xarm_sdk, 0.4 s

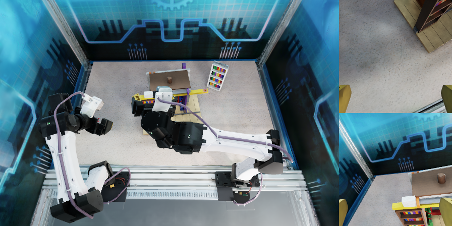R 212 69 401, 94 29 -15, 24 -92 -31, 90. L 200 304 252, 52 -24 -82, -42 -91 0, 92. Camera -152 -7 942, 48 2 -88, 0 -100 -2
right.set_servo_cartesian([211.9, 68.6, 401.3, -115.2, -69.8, -48.9])
right.set_gripper_position(826)
left.set_servo_cartesian([199.8, 303.7, 251.7, 179.9, -34.9, -25.0])
left.set_gripper_position(838)

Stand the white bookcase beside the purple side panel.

right.set_servo_cartesian([331.2, 6.7, 373.9, -153.7, -69.1, -23.8])
right.set_gripper_position(824)
left.set_servo_cartesian([199.8, 303.7, 251.7, 180.0, -34.9, -25.2])
left.set_gripper_position(849)
